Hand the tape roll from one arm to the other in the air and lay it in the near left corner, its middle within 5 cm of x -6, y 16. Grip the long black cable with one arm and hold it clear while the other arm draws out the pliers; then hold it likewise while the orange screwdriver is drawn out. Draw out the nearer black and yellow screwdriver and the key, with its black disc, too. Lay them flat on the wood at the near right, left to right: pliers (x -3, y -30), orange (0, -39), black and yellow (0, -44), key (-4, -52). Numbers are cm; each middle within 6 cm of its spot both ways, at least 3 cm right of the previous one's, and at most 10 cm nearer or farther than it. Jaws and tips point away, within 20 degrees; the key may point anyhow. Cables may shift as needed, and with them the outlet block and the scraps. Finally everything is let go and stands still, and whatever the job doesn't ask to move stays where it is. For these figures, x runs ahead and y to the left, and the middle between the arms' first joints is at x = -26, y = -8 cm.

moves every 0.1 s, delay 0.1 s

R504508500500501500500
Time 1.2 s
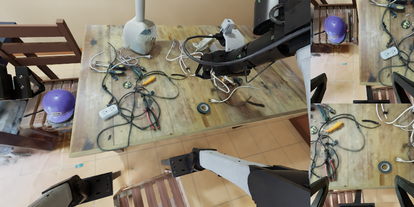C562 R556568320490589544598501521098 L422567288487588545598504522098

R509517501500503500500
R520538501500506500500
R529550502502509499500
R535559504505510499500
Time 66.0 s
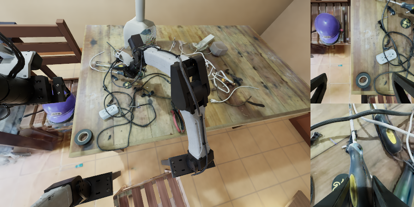C562 R473628363447582522536499593031 L428582295489589545598501521098

R539496489
R539493487502500504500
R539490486502502506500
R540489483502504507500
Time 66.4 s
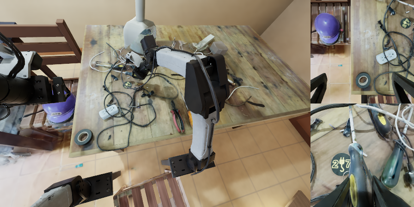C562 R486625360446581524538498592031 L428582295489589545598501521098

R528491488502503506500
R527493488503504506500
R529497485502506506500
R537500479500508506500
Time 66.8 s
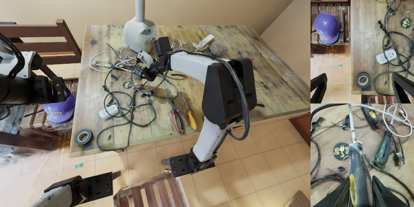C562 R496619356443576530543497590031 L428582295489589545598501521098

R530500485499507505500
R530501487500509504500
R531505484500510503500
R538512476498513502500
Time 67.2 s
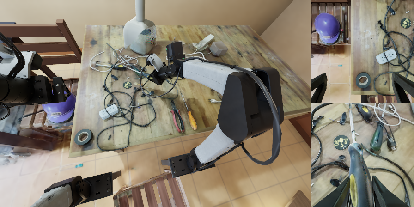C562 R507617351442573536551498586031 L428582295489589545598501521098

R531510482498511501500
R532509485499512500500
R535511485499513499500
R542515479498516499500
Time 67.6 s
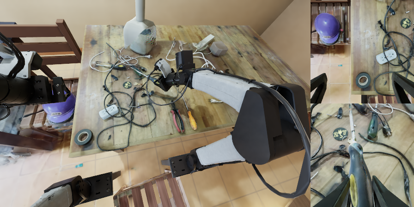C562 R516617345444572542560499580031 L428582295489589545598501521098

R536515483498514498500
R535514483498514498500
R537514483498514498500
R544516478497516498500
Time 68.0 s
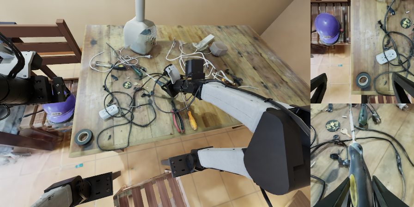C562 R527618339450571550570499571031 L428582295489589545598501521098

R536515482497513498500
R535515481497513498500
R536517479496514499500
R543520474496516499500
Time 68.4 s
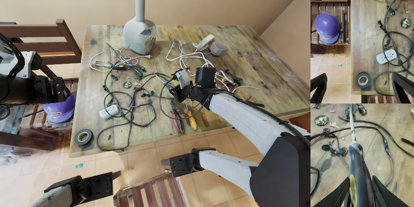C562 R538618334458570557579498561031 L428582295489589545598501522098

R535519478495513499500
R533519477495512499500
R534520475494513499500
R540522469493515499500
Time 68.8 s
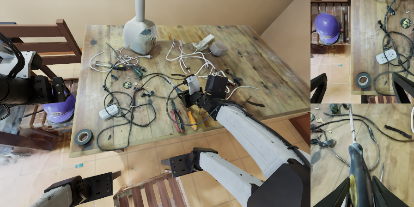C562 R549618329466569564587498549031 L428582295489589545598501522098

R531521473493511499500
R530521473493510500500
R530522472493510500500
R535523467493512501500
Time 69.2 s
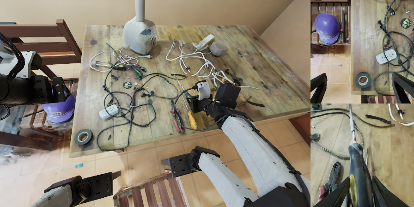C562 R561619323477569568594497534031 L428582295489589545598501522098

R525521472493508501500
R523521472493507501500
R524522472493507502500
R529523468494509502500
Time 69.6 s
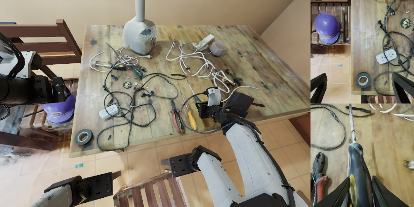C562 R573620317488570571598497520031 L428582295489589545598501522098

R520521473494506503500
R513527477495503503500
R507531481495502504500
R506533482495502504500
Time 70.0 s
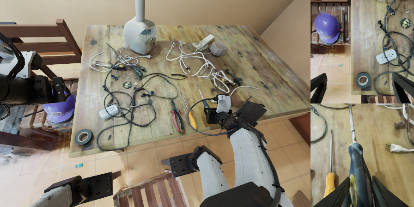C562 R583622310497571571600497508031 L428582295489589545598501522098

R502532488496500503500
R498528494498498502500
R495527496498497502500
R495524496498498502500
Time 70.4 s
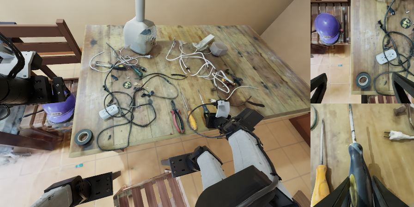C562 R586629307498572569600499505031 L428582295489589545598501522098

R496521496
R496520496
R495519495498498502500
R495519495498498502500
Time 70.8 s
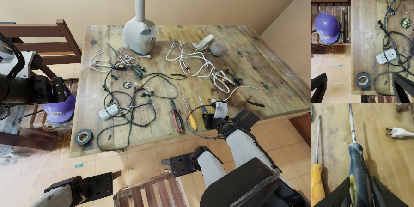C562 R586632308498572570600498505031 L428582295489589545598501522098

R494520494498498502500
R494520494497498503500
R494518493497498503520
R494514494497498503520
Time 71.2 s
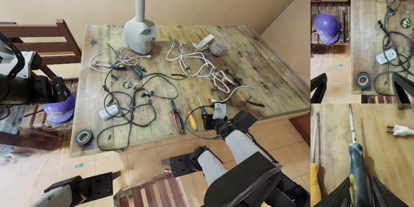C562 R586634308498571570600498505034 L428582295489589545598501522098

R493513493497499503513
R492515492496499503500
R492515491496499504500
R492514491496499504500
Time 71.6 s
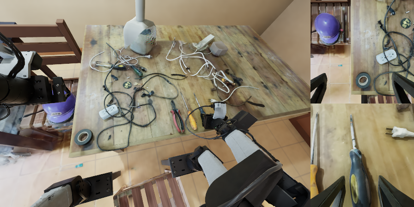C562 R586635308498571571600497506050 L428582295489589545598501522098

R494510493497499503500
R496505496
R498503498
R498503498
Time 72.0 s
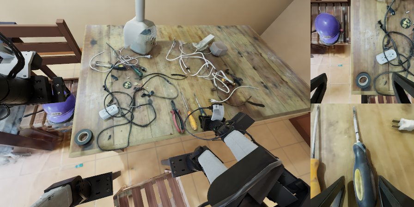C562 R585637307496572569600499507050 L428582295489589545598501522098

R499502498
hold
hold
hold
